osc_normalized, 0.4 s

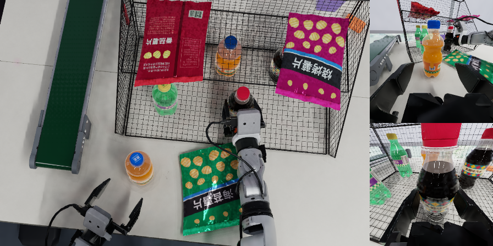R 493 -21 75, 92 35 -20, 35 -94 -1, 57. L 220 177 83, 96 -28 -4, -28 -96 1, 81. Camera 31 -13 1328, 29 8 -95, 26 -97 0

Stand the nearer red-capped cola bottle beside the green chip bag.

[-0.117, -0.168, 0.171, -0.005, 0.008, -0.005, 0.60, 0.000, 0.000, 0.000, 0.000, 0.000, 0.000, -0.99]
